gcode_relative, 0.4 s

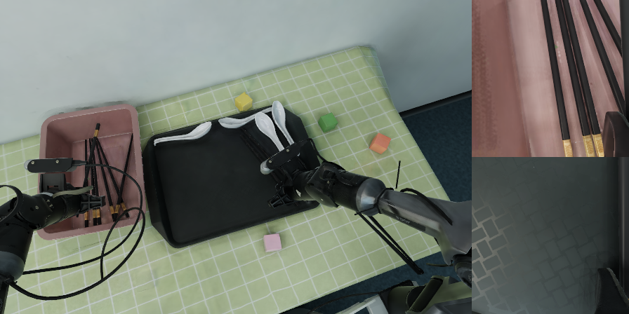R 320 -170 28, 30 8 -95, 25 -97 0, 23. L 450 269 85, 42 -14 -90, -33 -94 -1, 4. Camera 154 21 758, 36 -13 -92, -35 -94 0

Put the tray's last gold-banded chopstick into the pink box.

T1 G91 G1 X1.0 Y0.0 Z-12.6 A0.0 B-0.1 C0.0 S19.2
T2 G91 G1 X0.4 Y-0.1 Z-26.1 A1.6 B3.9 C0.0 S0.0
